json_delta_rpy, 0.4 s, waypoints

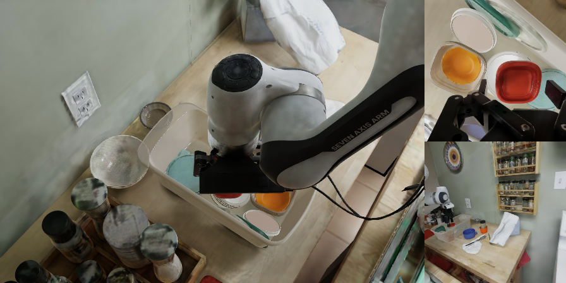R 425 254 97, 0 0 -100, 81 59 0, 85. Camera 233 581 869, 31 -42 -85, -80 -59 0

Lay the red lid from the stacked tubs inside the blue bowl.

{"arm": {"position": {"x": 5.5, "y": 1.5, "z": -11.4}, "rotation": {"roll": 0.3, "pitch": 0.1, "yaw": -0.1}}}
